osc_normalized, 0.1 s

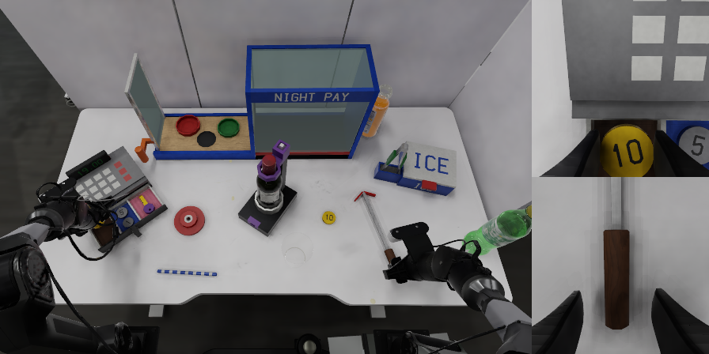R 187 -320 49, 23 7 -97, 26 -97 -1, 46. L 291 444 54, 27 23 -94, 66 -75 0, 35. Camera -4 -9 855, 47 2 -88, 2 -100 -1

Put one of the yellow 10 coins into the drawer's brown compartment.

[0.000, 0.000, 0.000, 0.000, 0.000, 0.000, 0.08, 0.001, 0.000, -0.035, 0.000, 0.000, 0.000, 0.41]
